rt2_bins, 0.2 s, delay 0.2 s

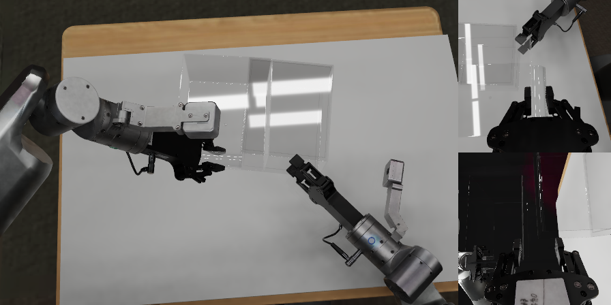R 379 -102 113, 77 64 -1, -1 0 -100, 45. L 372 40 227, -10 -73 -68, -99 13 1, 19. Camera 119 36 1059, 30 -2 -95, -7 -100 0

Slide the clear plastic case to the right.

0 132 129 128 128 128 128 95 129 128 129 128 128 128 255
